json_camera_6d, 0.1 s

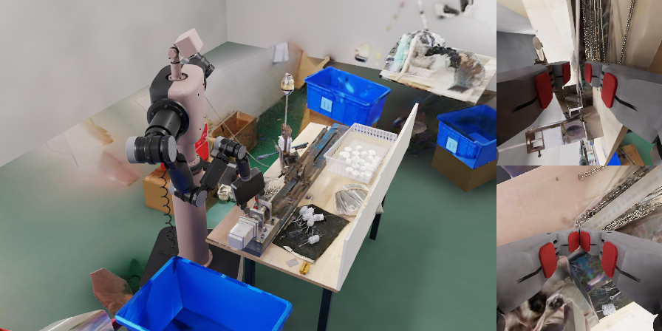R 30 225 2012, 15 67 73, 79 -53 32, 9. L 84 93 2151, 94 28 -19, -6 68 73, 33. Camera 1346, 0 -83 -56
{"right": {"position": [0.030, 0.225, 2.012], "rotation": [-0.599, -0.525, 0.604, 0.787, -0.526, 0.323], "gripper": 0.009}, "left": {"position": [0.084, 0.093, 2.151], "rotation": [-0.332, 0.679, -0.655, -0.055, 0.679, 0.732], "gripper": 0.033}}

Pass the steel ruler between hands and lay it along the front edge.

{"right": {"position": [0.030, 0.226, 2.012], "rotation": [-0.599, -0.525, 0.604, 0.787, -0.526, 0.324], "gripper": 0.009}, "left": {"position": [0.082, 0.094, 2.151], "rotation": [-0.337, 0.677, -0.654, -0.078, 0.672, 0.736], "gripper": 0.027}}
